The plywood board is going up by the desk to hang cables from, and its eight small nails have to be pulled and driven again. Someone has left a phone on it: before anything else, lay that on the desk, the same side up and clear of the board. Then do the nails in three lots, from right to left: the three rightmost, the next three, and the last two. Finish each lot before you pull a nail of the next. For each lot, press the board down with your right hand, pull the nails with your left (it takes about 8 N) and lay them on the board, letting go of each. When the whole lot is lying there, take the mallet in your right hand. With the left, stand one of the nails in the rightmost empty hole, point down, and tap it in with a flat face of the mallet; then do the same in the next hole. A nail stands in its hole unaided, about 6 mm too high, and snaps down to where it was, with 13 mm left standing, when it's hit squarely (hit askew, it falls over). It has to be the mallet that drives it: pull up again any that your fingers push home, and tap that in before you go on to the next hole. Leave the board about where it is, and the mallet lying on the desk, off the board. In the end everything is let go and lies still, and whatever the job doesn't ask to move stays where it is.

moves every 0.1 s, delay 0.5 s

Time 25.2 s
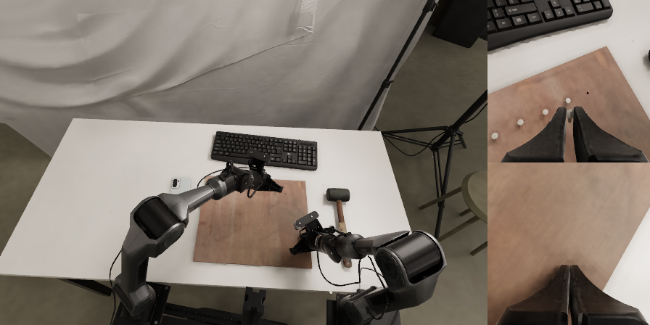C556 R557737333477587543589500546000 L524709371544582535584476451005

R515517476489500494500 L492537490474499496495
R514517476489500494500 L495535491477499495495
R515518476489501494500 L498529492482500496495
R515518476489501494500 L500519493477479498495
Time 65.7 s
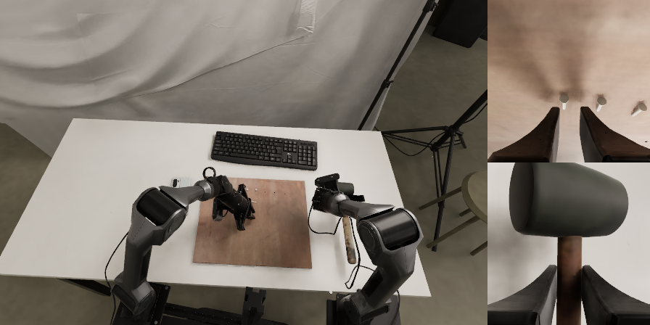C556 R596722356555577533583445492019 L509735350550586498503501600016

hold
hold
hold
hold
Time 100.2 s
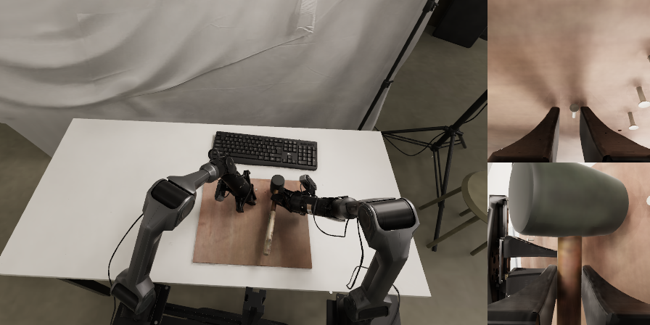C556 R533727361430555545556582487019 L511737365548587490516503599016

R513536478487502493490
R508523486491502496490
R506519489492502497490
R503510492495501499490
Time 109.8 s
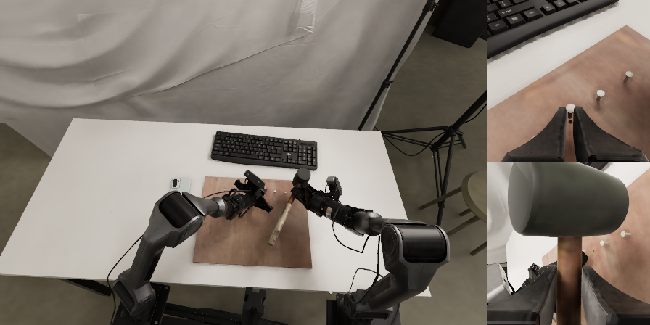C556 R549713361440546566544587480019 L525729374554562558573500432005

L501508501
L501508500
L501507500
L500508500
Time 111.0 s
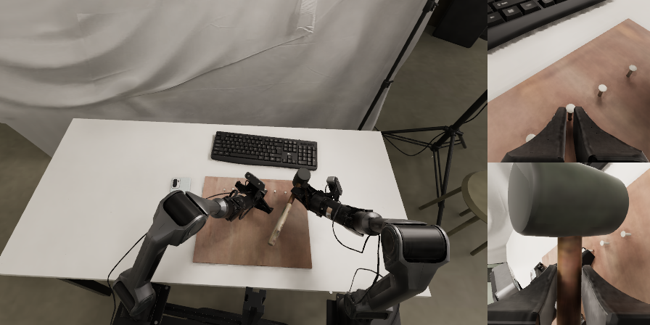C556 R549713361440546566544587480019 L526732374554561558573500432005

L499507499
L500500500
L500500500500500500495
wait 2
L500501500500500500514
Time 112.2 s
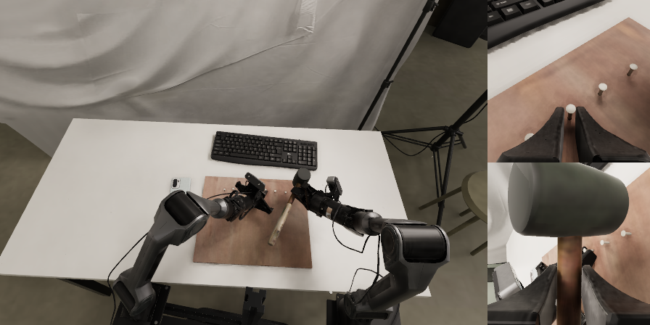C556 R549713361440546566544587480019 L526733374554561558573500432016

L497485496
L496471495
L496461494
L496470495
L485484506499497501500
L473496516498493502500
L463499525498490502500
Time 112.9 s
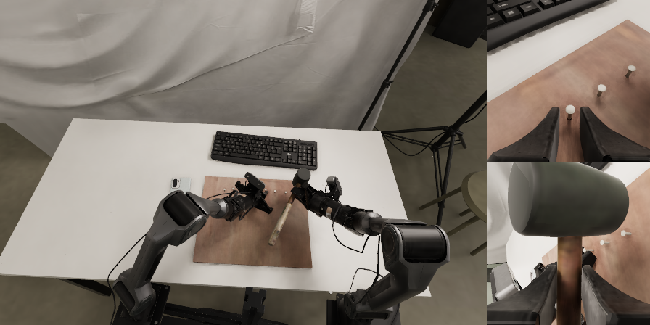C556 R549713361440546566544587480019 L526729374555560558573500432016

L471499518499493501500
R487500503501496500490 L471497518499493500500
R474501506502492500490 L468497519500492500500
R464501508502489500490 L462496523500490500500
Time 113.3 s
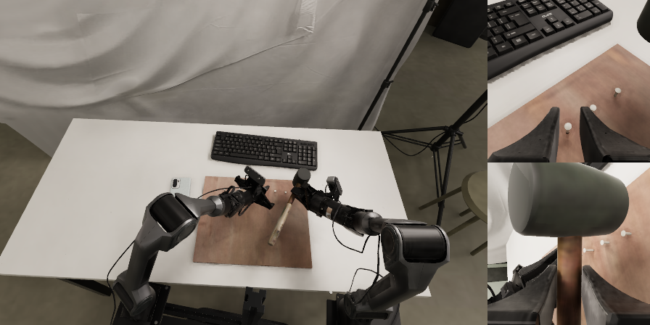C556 R549713361440546566544587480019 L524721376554559560574500433016

R473503505501492500490 L471496517500493501500
R473503503501492500490 L470496516500493500500
R468505502501491500490 L467496517500492500500
R463505503501489500490 L460495521500490500500
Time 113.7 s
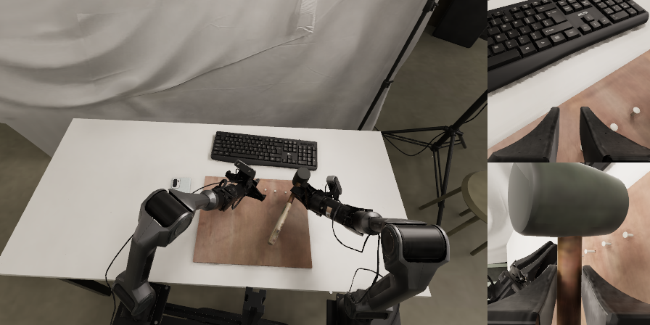C556 R546712363438545565545587482019 L515721383548560564580500440016

R472504501501492500490 L470496514500493500500
R474504500501493500490 L483497507500496500500
R474505499500493500490 L493497501
R473504499501493500490 L496497500
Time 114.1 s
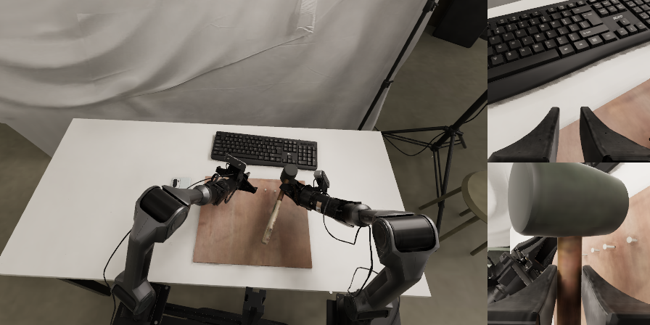C556 R537713365432544559546588488019 L505721390542560568585500447016

R476504498500494500490 L496498499
R480504498500495500490 L496498499
R486504499500496500490 L496498500
R493507498499498499490 L497498500
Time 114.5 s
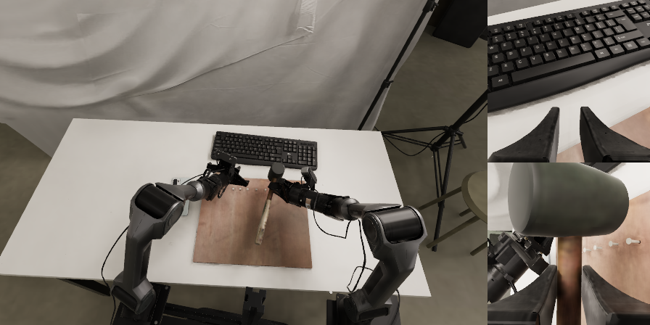C556 R528714367427543553547588494019 L499721394539560570588501452016

R497509497498499499490
R499511496497500498490
R500512496497500498490 L500502499
R501513495496500498490
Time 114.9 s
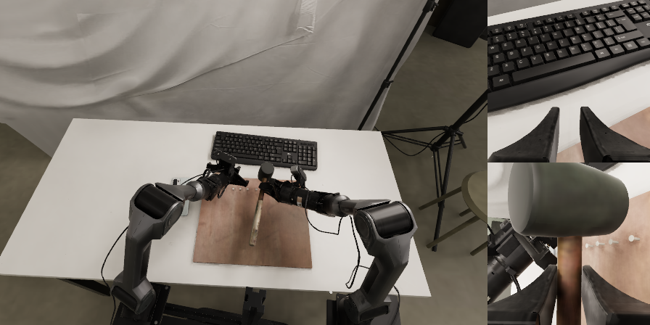C556 R521714367424542549547588498019 L499720394538559571588501452016

R500512495496500498490
R499510495497500498490
R499508495
R499507495
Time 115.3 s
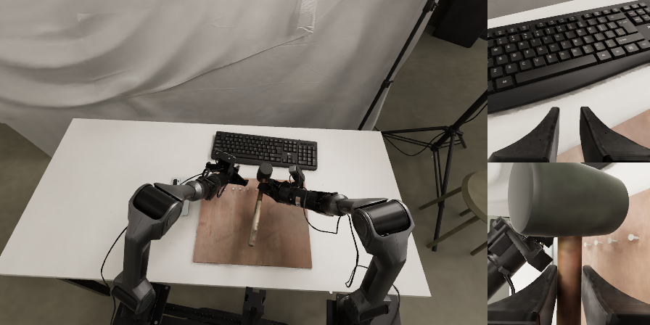C556 R521716367424544548548587497019 L498720394538559571588501452016

R499506495
R499506495
R499506496
R500505497
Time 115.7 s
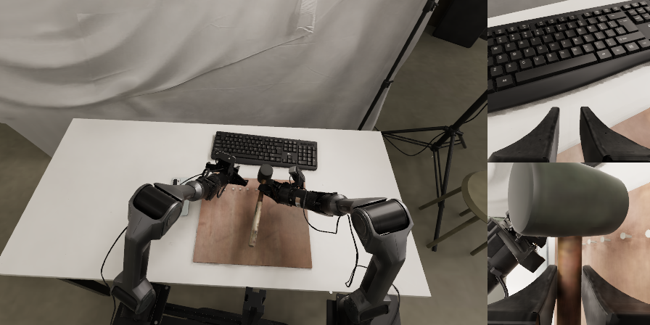C556 R521717367425545548549587495019 L498720394538560571588501452016

R500502499
hold
hold
hold
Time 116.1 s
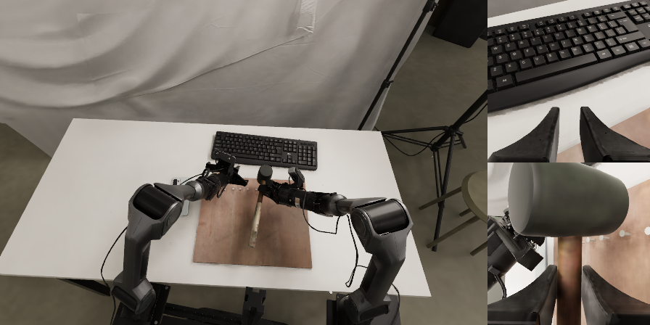C556 R521718366425546547550587495019 L498720394538560571588501452016

R504514496496501497490
R509528492492501494490
R508526492492501495490
R510530488491501493490
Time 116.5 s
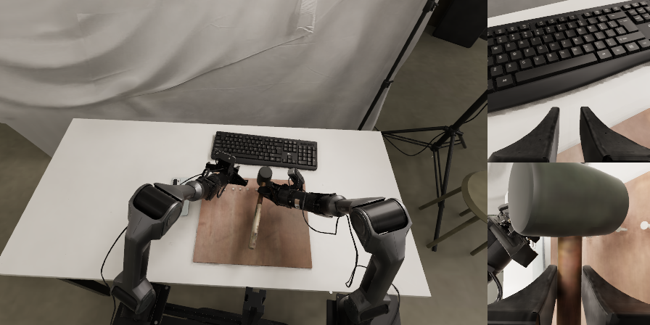C556 R521719365425547547550586494019 L498720394538560571588500452016

R512533485490501492490
R513536484489501492490
R518545478486502489490
R523555472483503486490
R527563468480504484490
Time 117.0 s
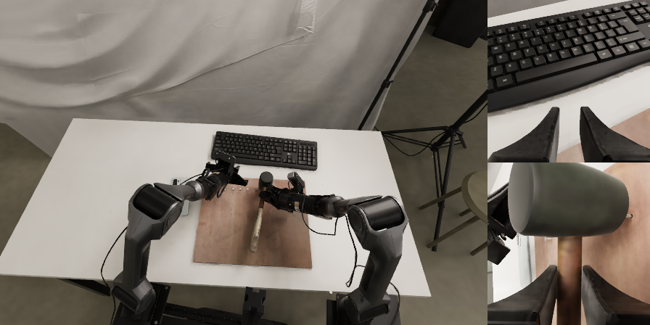C556 R523726362428554544555583487019 L498720394538560571588500452016

R525558469481504486490
R524553471481504487490
R516535481487504492490
R509517491492503496490
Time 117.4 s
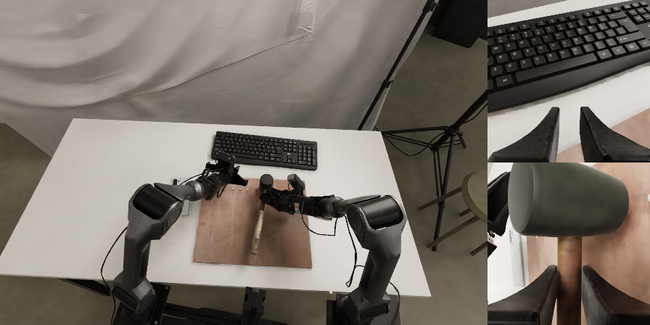C556 R523728362429555543556582488019 L498720394538560571588500452016

R503501498497502500490
R496485505502501504490
R494474508505501506490
R490462512509499509490
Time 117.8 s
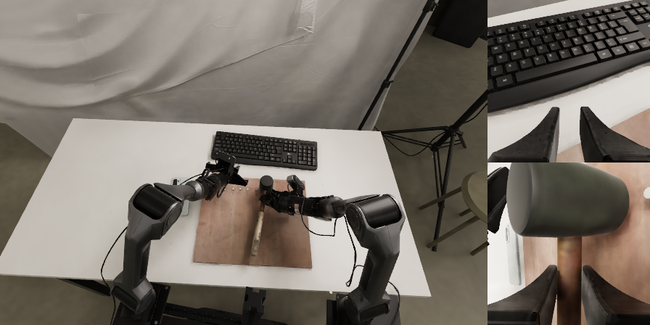C556 R523728362428555543556582488019 L498720394538560571588500452016

R491465511508499508490
R492474508506499506490
R496483506504500504490
R498488504503500503490
R498489504503500503490
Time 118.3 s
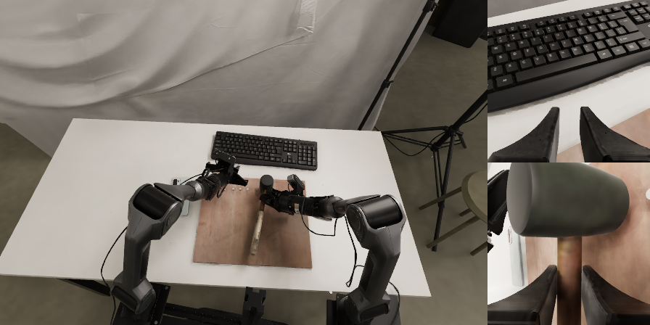C556 R523726362428553544554583489019 L498720394538560571588500452016

R498489504503500503490
R498490504
R499493503
R500496502
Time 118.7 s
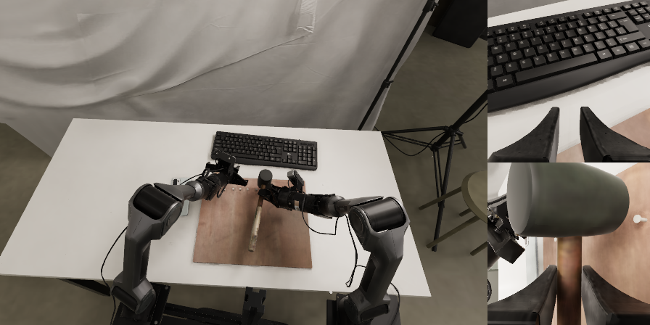C556 R521722364426549545552585492019 L498720394538560571588500452016

R500498502
hold
hold
hold
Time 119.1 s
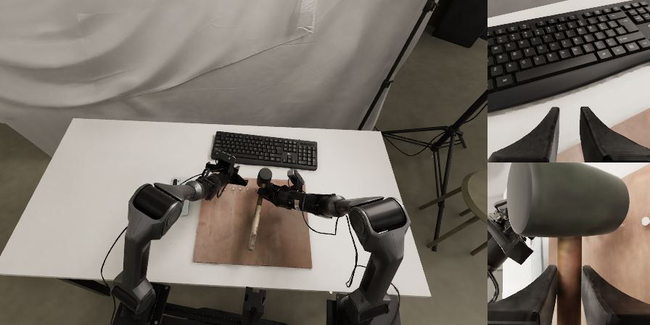C556 R521719365425547546550587494019 L498720394538560571588500452016

hold
R507491500504501494490
R512481500510501488490
R518477498512502484490 L509504489499501500500
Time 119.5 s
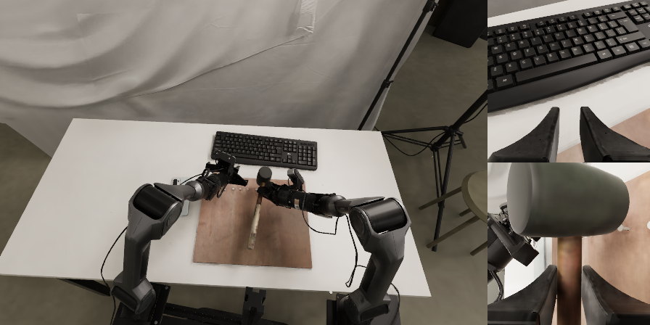C556 R520719365424546547549587495019 L498720394538560571588500452016

R521480495512502483490 L519508479499503500500
R518490493508502485490 L521508476499503500500
R520492493508502485490 L524507474500504500500
R524490493508503484490 L525506473501505500500
R522491493508503485490 L522504478501504500500
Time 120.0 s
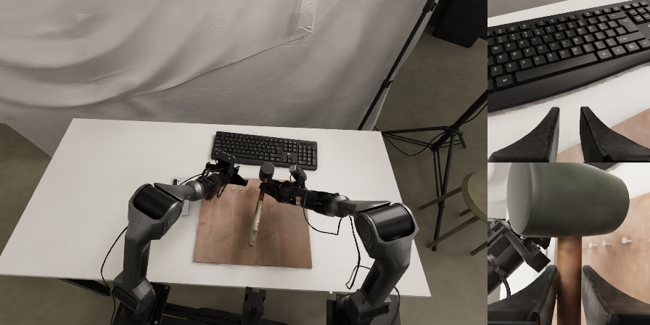C556 R524711367429546553556583502019 L498720394538560571588500453016

R525490494508504485490 L523504476502504500500
R529490495508506484490 L525505474502504500500
R527493495506506486490 L521505477502503500500
R531493496506507484490 L514509490
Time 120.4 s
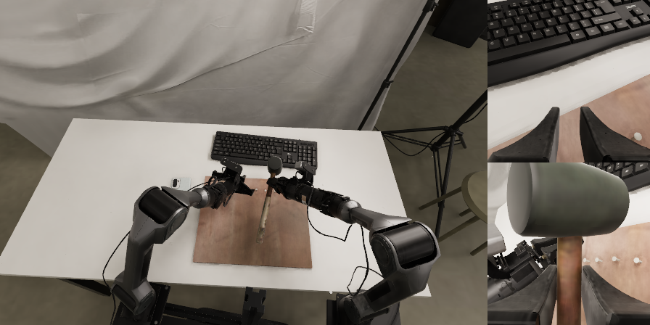C556 R532702366439550562569572509019 L507725383541563566585499448016

R536492495507508482490 L508512502
R531495496505507485490 L503510507
R534497496505508484490 L503502507
R539497496504510483490 L503495506503500499500
